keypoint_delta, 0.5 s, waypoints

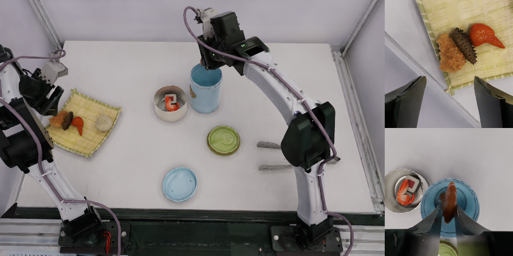R 39 725 660, -39 63 67, 87 1 50, 14. L -463 826 567, 27 89 38, 75 5 -66, 61. Camera 945, 0 87 50, 100 0 0

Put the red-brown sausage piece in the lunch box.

R501498499505500504493499497 L490509498503501482491511483
